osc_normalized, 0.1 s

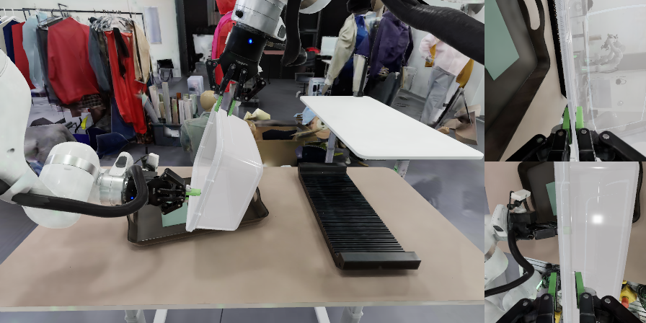R 460 33 492, -3 33 -94, 8 -94 -34, 26. L 456 110 261, 8 -99 -15, 1 -15 99, 9. Camera -128 7 662, 89 -3 -46, -2 -100 2

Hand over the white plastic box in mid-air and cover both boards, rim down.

[-0.006, 0.016, -0.012, 0.000, 0.000, 0.000, 0.43, 0.000, 0.000, 0.000, 0.000, 0.000, 0.000, 0.99]
